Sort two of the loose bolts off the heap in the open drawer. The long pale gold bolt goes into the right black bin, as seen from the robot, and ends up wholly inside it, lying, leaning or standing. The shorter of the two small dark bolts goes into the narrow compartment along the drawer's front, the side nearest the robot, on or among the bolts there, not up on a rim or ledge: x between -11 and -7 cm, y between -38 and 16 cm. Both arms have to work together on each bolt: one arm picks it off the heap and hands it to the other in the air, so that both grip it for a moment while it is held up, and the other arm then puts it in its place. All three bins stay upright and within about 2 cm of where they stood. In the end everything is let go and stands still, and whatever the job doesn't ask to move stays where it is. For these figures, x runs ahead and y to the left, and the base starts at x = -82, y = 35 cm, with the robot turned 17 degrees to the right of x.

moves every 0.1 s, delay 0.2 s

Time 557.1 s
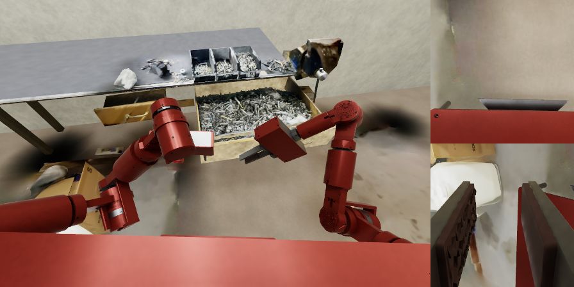C552 R524627331429571502571571498022e576617279 L479627333501595531600500496094e437604295 E500551

B516490506
B516490507
B515490507
B515490506
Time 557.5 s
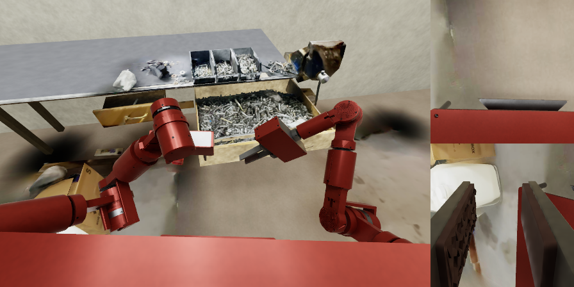C552 R523626333429571502571571498022e576615282 L479625336501595531600500496094e437602298 E500551

B515490506
B516490506
B516490506
B516490506
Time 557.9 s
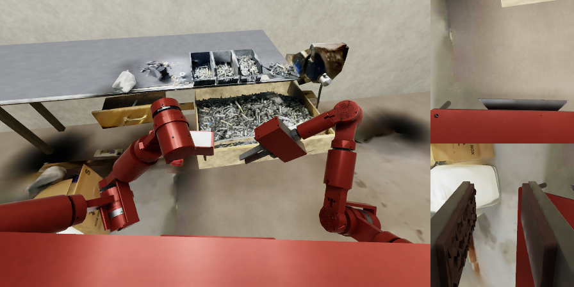C552 R523626334429571501571571498022e576615283 L478625336501595531600500497094e437602297 E500551

B516490506
B516490506
B516490506
B516489506
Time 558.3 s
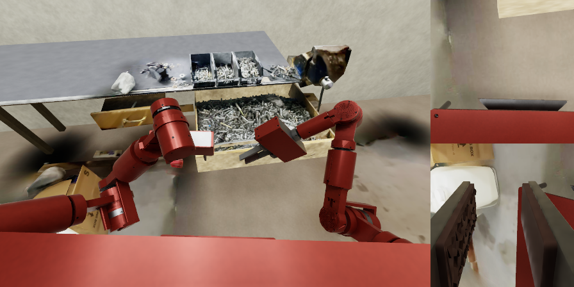C552 R522632333429571502571571498022e575621281 L478631335501595531600500496094e436608297 E500551

B515489506
B515489506
B515490506
B516490506
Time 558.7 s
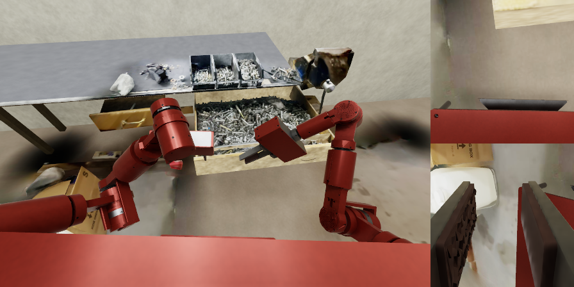C552 R522626331429571501571571498022e574615280 L477626333501595531600500497094e435602294 E500551

B516490507
B516490506
B516490506
B516490506
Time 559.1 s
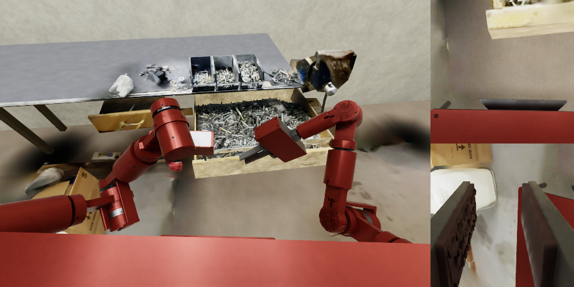C553 R527627331429571501571571499022e580616281 L482627333500595531600500498094e441603294 E500551

B516490506
B515490506
B515490506
B515490506
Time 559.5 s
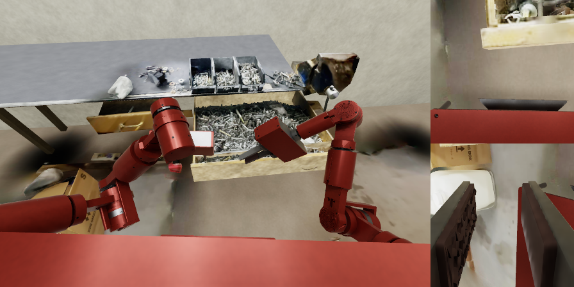C552 R518625334429571501571571499022e572614283 L474624335500595531600500498094e432601297 E500551

B516490507
B516490507
B516490506
B516490506
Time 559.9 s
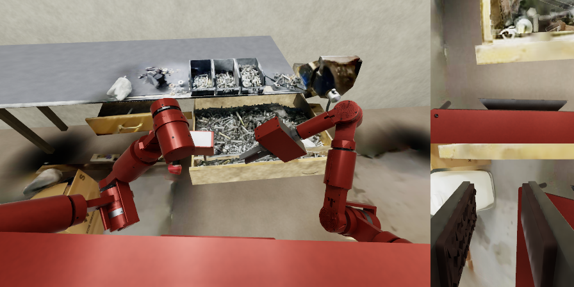C552 R526630332429571502571571497022e578620280 L482630335501595531600500495094e439607297 E500551

B516489506
B515489506
B515489506
B515490506
